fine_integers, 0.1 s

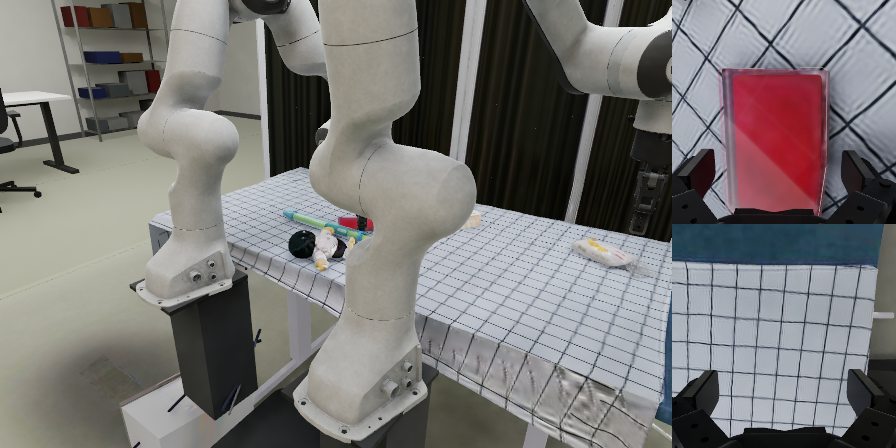R 371 -524 235, 0 0 -100, -100 -9 0, 85. L 462 141 32, 30 27 -92, -69 -61 -40, 85. Camera -482 -571 520, 70 60 -39, 65 -76 0
37071,-52444,23513,23145,-21217,29,8475,46222,14134,3170,-25134,11319,-2322,8483

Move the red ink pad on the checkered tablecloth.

37060,-52422,23501,23149,-21219,31,8500,46599,14431,3167,-25128,11311,-2304,8500
